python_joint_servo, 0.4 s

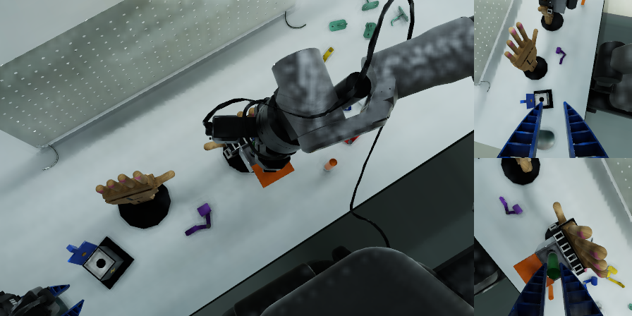R joints -81 -69 71 -126 98 -72 109, 331 -125 229, 15 17 -97, 85 -53 4, 18. L joints 38 88 47 -125 -57 -71 -31, 261 275 321, 15 -56 -82, -97 -26 0, 29. Camera 189 9 1055, 17 -10 -98, -53 -85 0
right.servo_j([-1.420, -1.211, 1.241, -2.194, 1.709, -1.248, 1.909])
right.gripper.move(0.018)
left.servo_j([0.662, 1.530, 0.829, -2.178, -1.003, -1.233, -0.544])
left.gripper.move(0.029)

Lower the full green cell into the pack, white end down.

right.servo_j([-1.444, -1.220, 1.306, -2.197, 1.722, -1.191, 1.907])
right.gripper.move(0.012)
left.gripper.move(0.030)
